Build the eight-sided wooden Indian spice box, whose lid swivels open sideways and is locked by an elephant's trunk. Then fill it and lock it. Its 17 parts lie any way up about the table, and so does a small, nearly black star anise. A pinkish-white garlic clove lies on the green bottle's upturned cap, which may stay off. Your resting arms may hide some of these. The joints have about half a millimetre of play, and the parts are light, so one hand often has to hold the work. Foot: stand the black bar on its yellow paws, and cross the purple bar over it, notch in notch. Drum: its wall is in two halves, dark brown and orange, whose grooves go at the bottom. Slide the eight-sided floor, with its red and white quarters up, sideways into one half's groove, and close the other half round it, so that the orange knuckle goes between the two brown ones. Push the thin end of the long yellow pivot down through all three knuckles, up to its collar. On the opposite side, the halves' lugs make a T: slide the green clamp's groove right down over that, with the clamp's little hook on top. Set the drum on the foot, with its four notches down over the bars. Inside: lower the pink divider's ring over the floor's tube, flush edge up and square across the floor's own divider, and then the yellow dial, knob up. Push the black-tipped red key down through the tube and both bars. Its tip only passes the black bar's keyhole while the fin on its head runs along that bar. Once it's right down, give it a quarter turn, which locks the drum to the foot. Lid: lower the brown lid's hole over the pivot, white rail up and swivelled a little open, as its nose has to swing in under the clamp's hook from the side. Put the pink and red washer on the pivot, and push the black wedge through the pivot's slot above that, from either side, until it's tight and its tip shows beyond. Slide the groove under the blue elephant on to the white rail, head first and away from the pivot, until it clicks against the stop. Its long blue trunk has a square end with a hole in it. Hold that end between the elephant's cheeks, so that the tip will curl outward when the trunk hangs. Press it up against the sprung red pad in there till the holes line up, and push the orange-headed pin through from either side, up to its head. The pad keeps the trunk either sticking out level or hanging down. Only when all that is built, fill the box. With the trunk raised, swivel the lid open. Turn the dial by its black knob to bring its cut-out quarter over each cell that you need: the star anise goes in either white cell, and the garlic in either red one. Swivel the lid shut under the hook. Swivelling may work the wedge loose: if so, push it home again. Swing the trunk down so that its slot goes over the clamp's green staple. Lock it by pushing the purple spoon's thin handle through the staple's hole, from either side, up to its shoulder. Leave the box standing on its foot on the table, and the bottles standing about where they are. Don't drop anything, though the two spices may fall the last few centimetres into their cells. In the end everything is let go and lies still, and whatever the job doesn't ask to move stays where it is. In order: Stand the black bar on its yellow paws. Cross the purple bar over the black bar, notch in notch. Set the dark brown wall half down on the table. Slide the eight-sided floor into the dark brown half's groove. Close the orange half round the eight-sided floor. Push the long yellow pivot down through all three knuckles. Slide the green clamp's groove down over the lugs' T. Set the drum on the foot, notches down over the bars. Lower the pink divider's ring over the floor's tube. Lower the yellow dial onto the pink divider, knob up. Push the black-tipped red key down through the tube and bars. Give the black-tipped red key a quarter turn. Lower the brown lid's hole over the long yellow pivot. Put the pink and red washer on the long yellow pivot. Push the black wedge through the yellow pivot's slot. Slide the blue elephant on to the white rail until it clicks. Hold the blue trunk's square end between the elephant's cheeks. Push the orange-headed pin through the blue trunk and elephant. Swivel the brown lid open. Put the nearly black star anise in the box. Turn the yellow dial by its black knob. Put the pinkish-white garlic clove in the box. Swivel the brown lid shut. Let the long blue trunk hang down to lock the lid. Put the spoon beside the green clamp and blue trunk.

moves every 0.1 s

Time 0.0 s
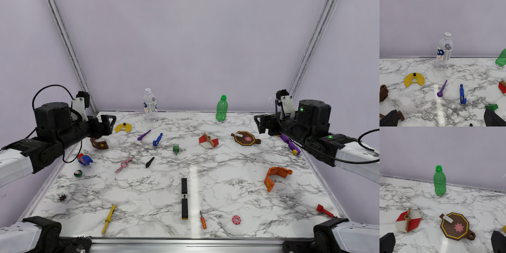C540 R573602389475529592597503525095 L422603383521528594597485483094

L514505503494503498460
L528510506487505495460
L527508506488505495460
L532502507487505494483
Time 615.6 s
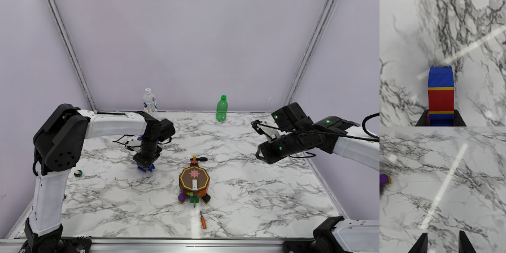C540 R564624361475585547588500547028 L456657371477596513549500587027

hold
hold
hold
hold
L500500500500500500521
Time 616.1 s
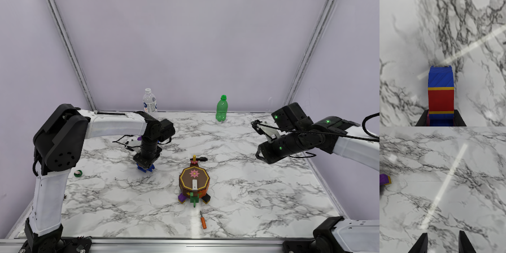C540 R564624361475585547588500547028 L456657371477596513549500587028

L500500500500500500521
L500500500500500500517
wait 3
L500499500
L500499499
L501496499
L501493498
L502490498
L502487498
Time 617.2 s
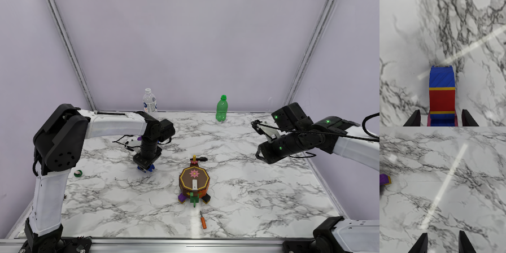C540 R564624361475585547588500547028 L456657371477596513549500587046

L503483498
L504480499
R488495507500497500509 L504477502
R475490514500494500509 L503475503502500498500
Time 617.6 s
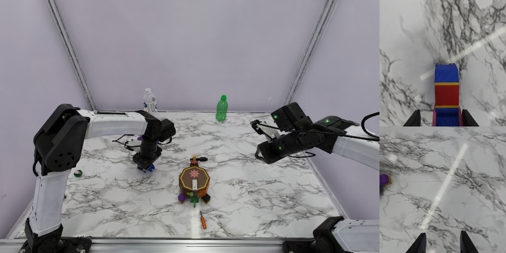C540 R562624362475585546588500548034 L456655370475596512550502587046

R471488516500494500506 L502476503
R467488517500493500500 L501476503502502497500
R467489516500493500500 L500475503502503497500
R462489517500493500500 L500472504502504496500
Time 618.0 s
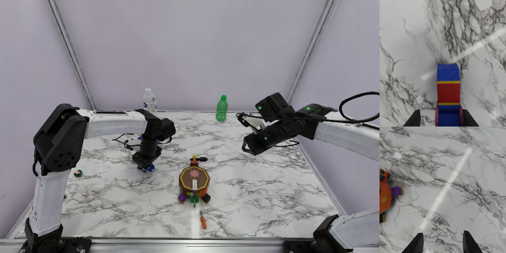C540 R551620368471585544584500554037 L455654369474596511551504586046

R473492512500495500500 L501473503503504496500
R472495510500494500500 L500471504503505495500
R470496510499494500500 L498471505503505495500
R461495513500493500500 L495471504502506495500
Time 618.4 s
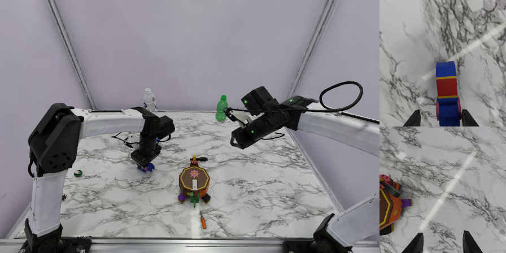C540 R541618372468585543580500559037 L455651370476596513555502583046

R469498508499494499500 L494475504502504495500
R470501506499494499500 L491476503502505495500
R469501506499494499500 L490477502501506495500
R461501509499493499500 L488477501501508495500
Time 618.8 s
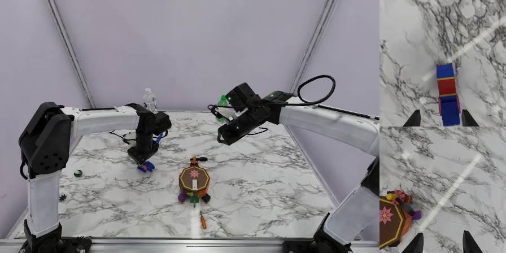C540 R529618375465584541576500565037 L453647370478596515560501580046

R470503504499494499500 L492480502501506495500
R471506502498495498500 L491480501501508495500
R471507501498494498500 L491479501501509494500
R461505504499493499500 L488478501501511494500
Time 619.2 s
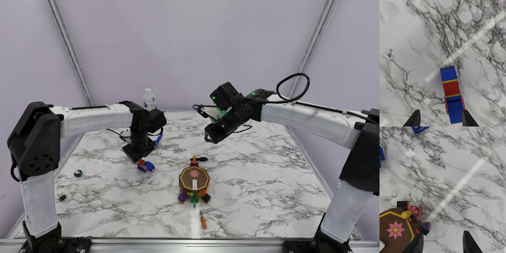C540 R518619377463585538572500569037 L450644370480597516566501576046

R471507500499494499500 L491479502502508493500
R472511498498495498500 L491478502503510493500
R471511497499495498500 L490478501503512493500
R461510500500494499500 L487477500503514493500
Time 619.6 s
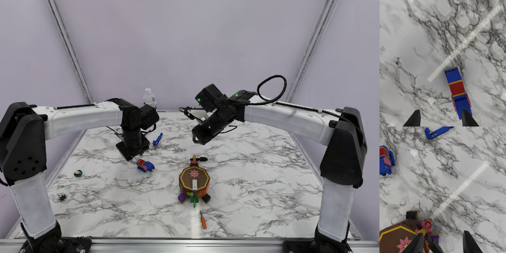C540 R506622378461585536568500574037 L446641369484597518572499569046

R471510497499495498500 L490478502503511494500
R472513496499495498500 L490478502504512494500
R472513496499495498500 L489479500504514494500
R465514495499494499500 L484478498504517494500
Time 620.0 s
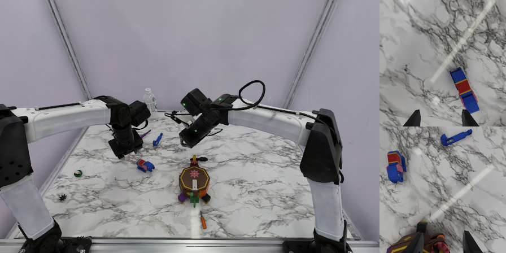C540 R495625377459585533563500577037 L441637368487597520580498560046

R474513495499495498500 L488479500505513494500
R474517490498494497500 L490478501506514494500
R473518490499494497500 L491481500506516495500
R467518491499494498500 L487481498506517496500
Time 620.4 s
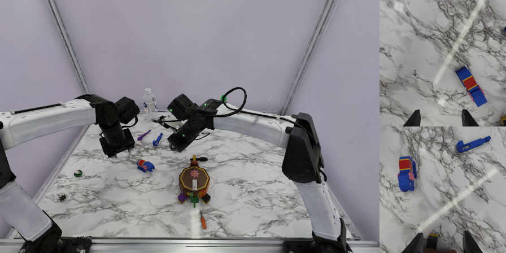C540 R484630375457585531559500581037 L436633367492597524587495549046

R476517491499495498500 L491482500506514495500
R477520488499495497500 L492481500507514495500
R477521487499495497500 L492482500507516496500
R469521487499494498500 L488483498508517497500
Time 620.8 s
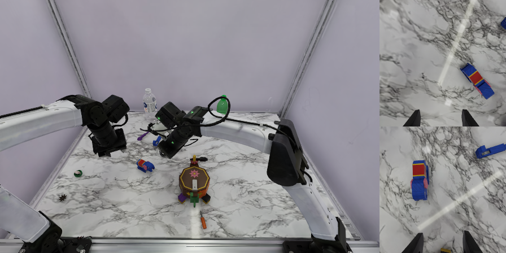C540 R475635372456585528554500584037 L432630365495596528593494537046

R477518489499495498500 L492483500507514496500
R479524488498495497500 L490482499509516497500
R482527490499496497500 L489483498510518497500
R483522494499497498500 L489485497509517498500
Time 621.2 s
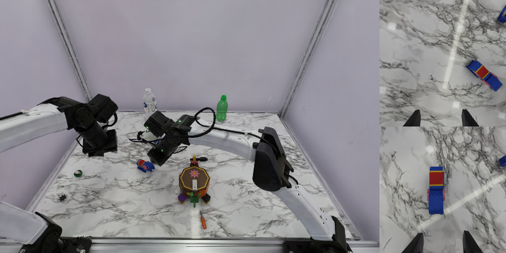C540 R466642368455586526550500587037 L427628363498594533597494524046

R492517497 L488482496511519499500
R497508498 L489481497513522499500
L492486498511518499500
R502497500 L493486498511518500500
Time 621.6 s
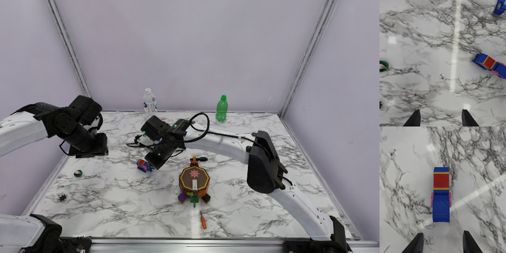C540 R464645368455586525549500587037 L422625359502592539600495508046

R503500500 L496486501511517500500
R504502499 L495489500511517500500
R504501499 L497488502510513499500
R503501499 L499488503510512499500
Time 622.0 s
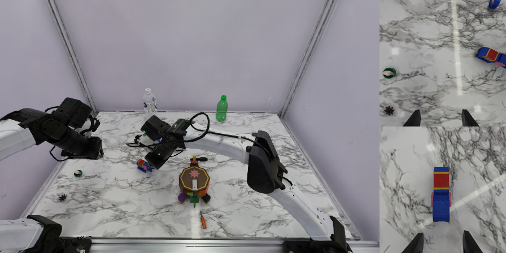C540 R464645368456586525549500587037 L419624357504590544600499495046

R503501499 L500488504510511499500
L499490502509511499500
L498489502510511499500
L499488502511511499500
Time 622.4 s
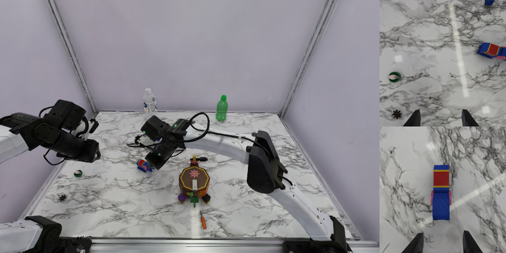C540 R465646367456586525549500587037 L416624356505588547599502486046

L501489504509509498500
L504489506507507497500
L505489508506504496500
L506490508506503496500
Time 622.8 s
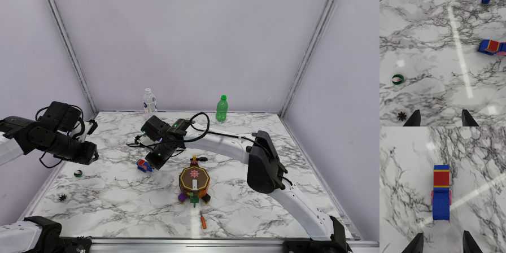C540 R465646367456586525549500587037 L416623355506587549598504481046

L505490508506502496500
L505490508505502495500
L505491507505501496500
L504493505504501497500
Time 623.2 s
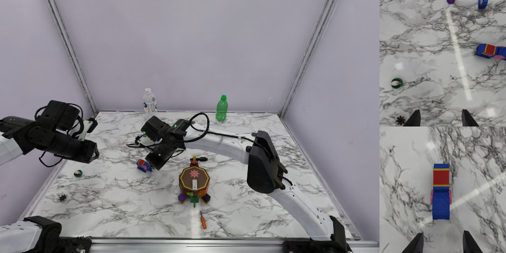C540 R465646367457587524549500587037 L416622356508586551598502480046

L503494503503501498500
R499497501 L502496501
R499497501
R499497501
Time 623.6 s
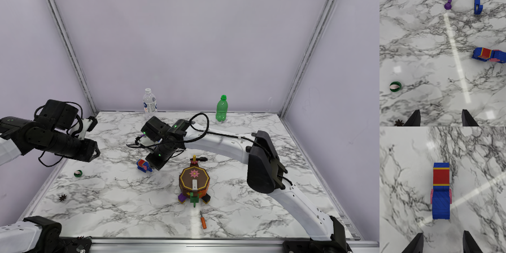C540 R465646367457587524549500587037 L417621357510584553598501479046

R499497500
R499497500
R495504502
R492509504
R490513506
R489515506
R491521505
R493523504
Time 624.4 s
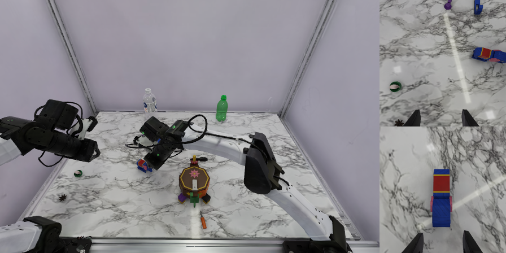C540 R463648368456586525549500587037 L417621357510584553598501479046

R493520504
R492518505
R491516505
R491517505
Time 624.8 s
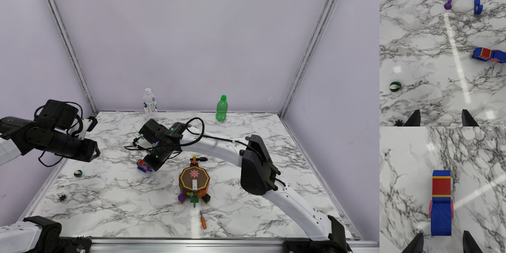C540 R461650369456586525549500587037 L417621357510584553598501479046

R493516503
R496515502
R498513501
R498512501
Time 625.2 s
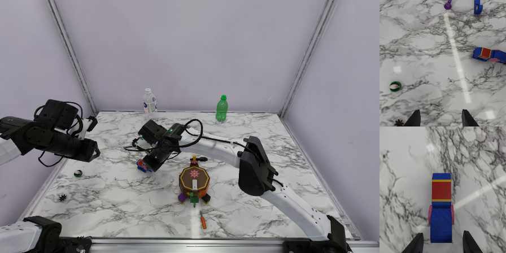C540 R461651370455586525549500587037 L417621357510584553598501479046

R498512501
R498511501
R499508501
R499502501
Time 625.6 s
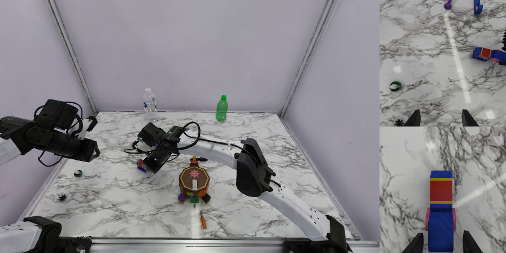C540 R460655370457587524549500587037 L417621357510584553598501479046

R500498501
R499496500
hold
hold
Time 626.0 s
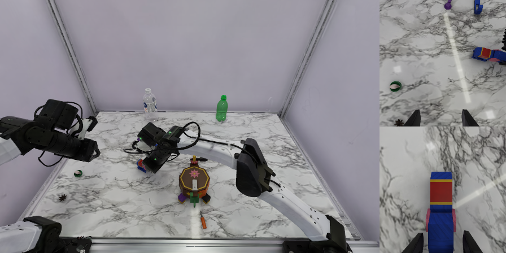C540 R460655370456587525549500587037 L417621357510584553598501479046

R501499500500500501474
R501499500500500501474
R501499500500500501484
R501499499500500500491
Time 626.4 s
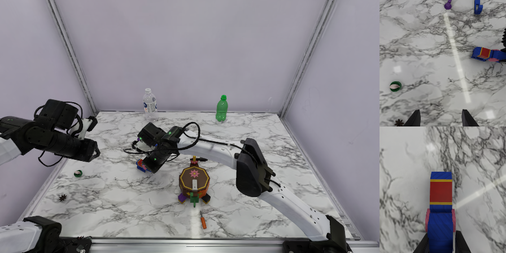C540 R460655370456586525549500587021 L417621357510584553598501479046

R502499498500500500491
R502499498500500500491
R502499499
R502499499
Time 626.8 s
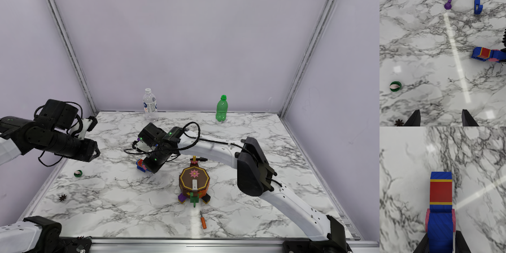C540 R460655370455586525549500587021 L417621357510584553598501479046

R502499499
R502499499
R502499499
R502499499
R502499499
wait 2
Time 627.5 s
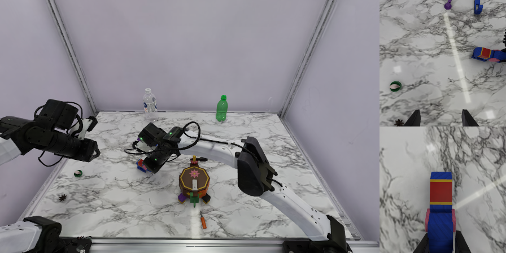C540 R460655370455586525549500587021 L417621357510584553598501479046

hold
hold
R502484499
R504470498499502500490
R503466498
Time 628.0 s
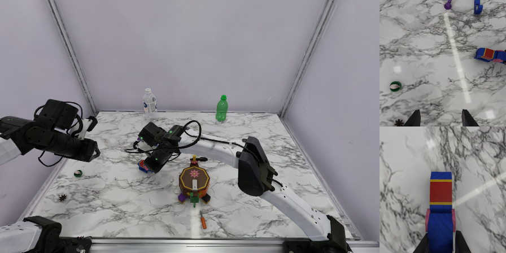C540 R462652369458588524549500587021 L417621357510584553598501479046

R504455497501504503490
R507456495501507504490
R513456492500509503490
R508460493500508504490
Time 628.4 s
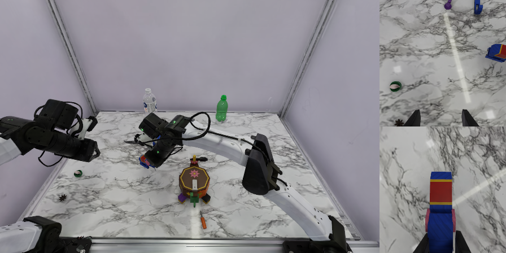C540 R465641366458588523552502585021 L417621357510584553598501479046

R508457494502509505490 L508505509502501500492
R512459494502510504490 L517510517505502500492
R517458493502512503490 L525513525507503500494
R512465496502510503490 L522513521507503500500
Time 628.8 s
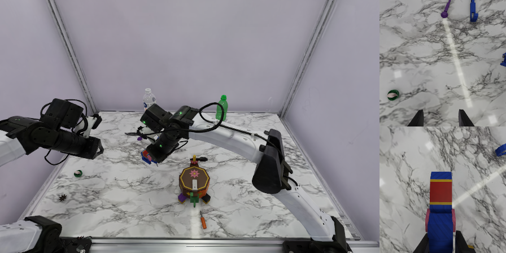C540 R470630363459587525558504582021 L421621361512582556597502477039

R513463496502510504490 L524519521507502500500
R516465495502511504490 L527521521509501499500
R521464493502512503490 L534521524511502498500
R516468495503510504490 L529518520509501498500
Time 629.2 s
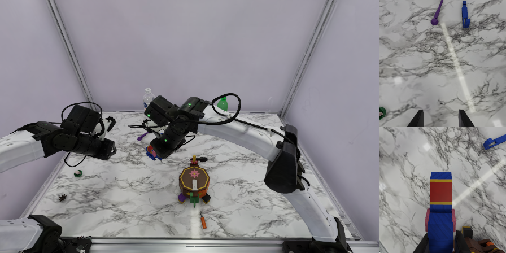C540 R476621359460587527563505577021 L429628366513579559596504473039

R516464495503510505490 L530517518510501497500
R519466495503511505490 L533517515512501496500
R523467493502513504490 L539520514513502495500
R517474496502511503490 L531517511510501496500
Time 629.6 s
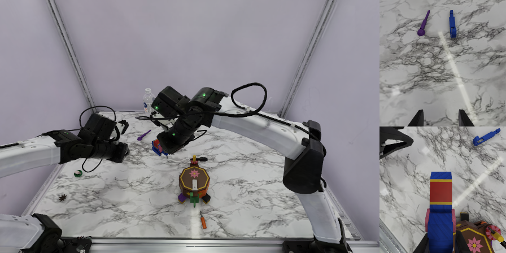C540 R483611355460586530569507572021 L439633370517574565595505469039

R519472495503511504490 L530515509511500494500
R522474494502512504490 L532513505512500493500
R528473492502514503490 L538518501513501493500
R521475496503512504490 L531515500510501494500
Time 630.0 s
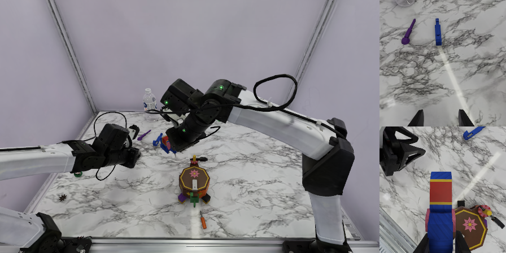C540 R491604351461586532575509566022 L450639371522568570594504466039

R522477496503514504490 L530513497511501492500
R526484494502516503490 L531510493512501490500
R531488493500518502490 L535514488512502490500
R526495495500520501490 L538516479511504490500
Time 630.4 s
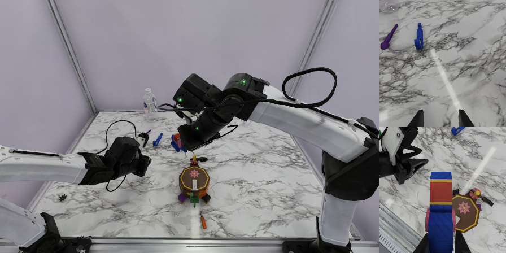C540 R500598347463586535581511557022 L460644368529561574593502462039

R520502499501521501490 L534513477512503489500
R514511502501522500490 L531510473512503488500
R507514505501517499490 L521504481510501490500
R502518507502518499490 L517502478509502490500
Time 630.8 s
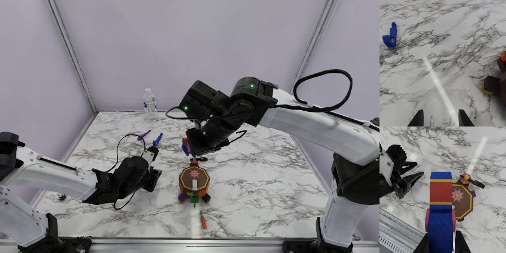C540 R506601344470588538589511543022 L470649360538553576590500456039

R499520509503518499490 L515501474509503490500
R499528509503520498490 L515507464509505491500
R496523510504517499490 L512508469507504493500
R493527512505517499490 L508505468508504493500
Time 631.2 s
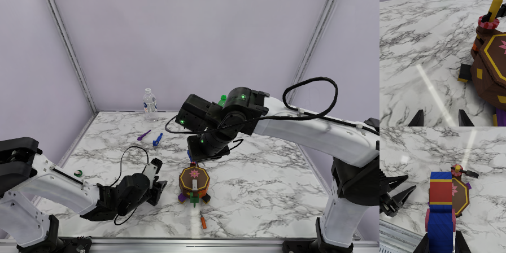C540 R508607343479589540595509531022 L476652350546546576586498449039

R490533513505518498490 L505500467508504493500
R488543513505519496490 L503502459509506493500
R488539513505516496490 L502502466507505494500
R489540513506516497490 L497501468507505494500
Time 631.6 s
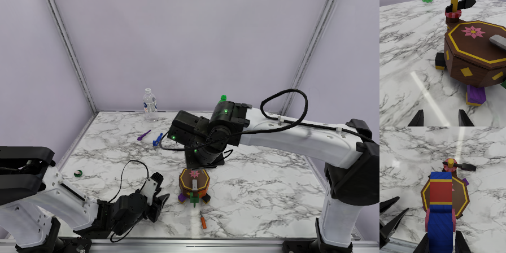C540 R508617343488590542598505518022 L479654339554540574581499441039

R491539513507517497490 L495499466507506494500
R492538512508516498490 L493499464507506494500
R492540512508514497490 L494500460508508495500
R493540511507511498490 L492498462508508494500
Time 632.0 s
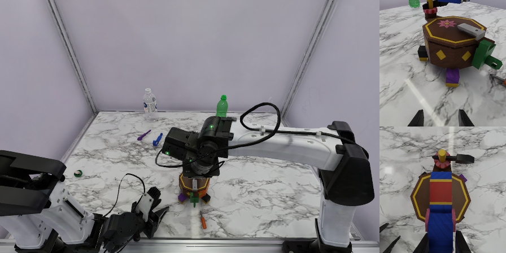C540 R508626343496590544600502506022 L480655327562534570575500434039

R492531508507508499490 L497499478507506495500
R491523505507506500490 L504499494506504495500
R491515505507504500490 L510497510505501495500
R492512507507503499490 L512496516504500495500
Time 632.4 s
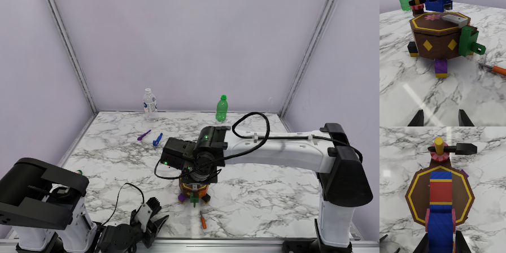C540 R508631342497589545600502503022 L480658324566530569572503430039

R494510510506503499490 L512492511502501494500
R495510511506503498490 L512492508501502495500
R495510511506503498490 L510495506501503497500
R496510511506503498490 L508497506501502498500
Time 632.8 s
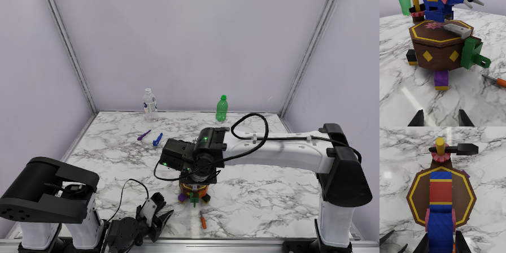C540 R507632342497589546600502502022 L484657328566527570572502431039

R496509509505502498490 L506499506
R497505507504501499490 L505500505
R499501504 L506499505
R500498502 L506499505
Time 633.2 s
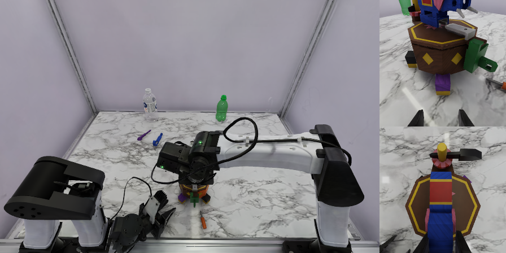C540 R506634345499587550600501500022 L486658330566527570572502431039

L506498505501502498500
L505498504
L503498502
L502497500
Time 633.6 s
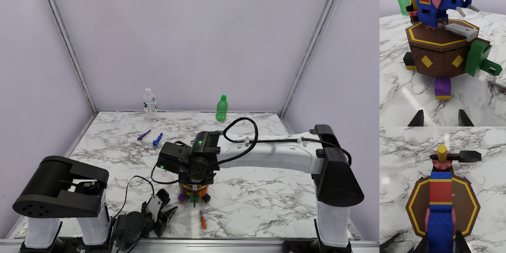C540 R506633345499587550600501500022 L487659331566527570572502431039

L501496499
L500497499
L500497499
L499497499
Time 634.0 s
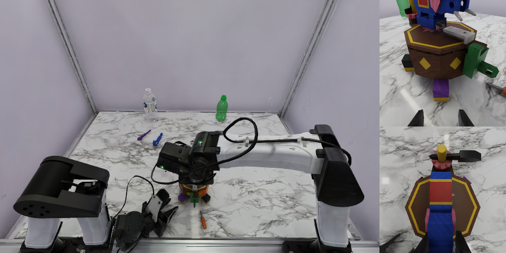C540 R506634345499587550600501500022 L488658331567526569571501430039

L499499500
L498500500
L497501500
L497502500
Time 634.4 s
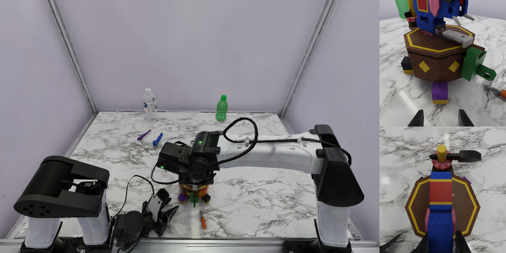C540 R506634345499587550600501500022 L488657331568525569571501430039

L497502500
L497502500
L497502500
L498501500
hold
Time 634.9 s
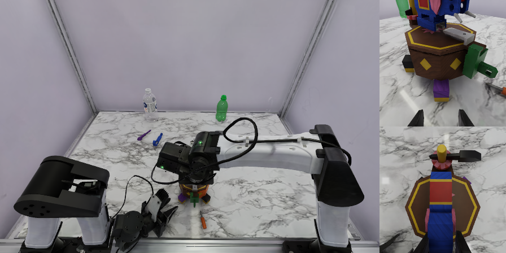C540 R506634345499587550600501500022 L487658331568526569571501430039

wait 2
L506503506
L510505510
L514506513
L517503510
L518500507
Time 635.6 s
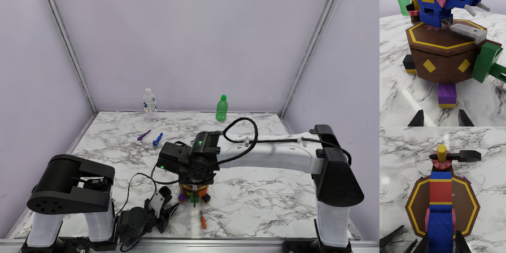C540 R506634345499587550600501500022 L489660335567527570572502431039

L516500506
L514501506
L513502506
L513503506
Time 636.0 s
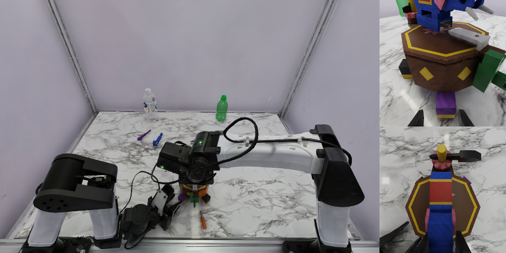C540 R506633345499587550600501500022 L491660337567526569572501430039

L514503506
L512503505
L510502502
L507501500
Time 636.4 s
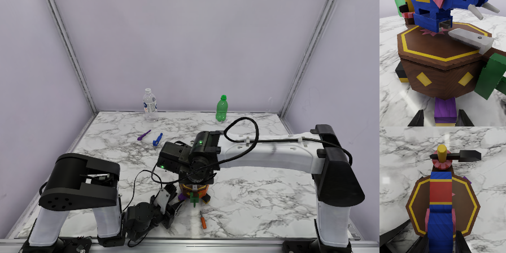C540 R506633345499587550600501500022 L493661338567526569572501430039

L507501500
L507501500
L507500500
L506500500
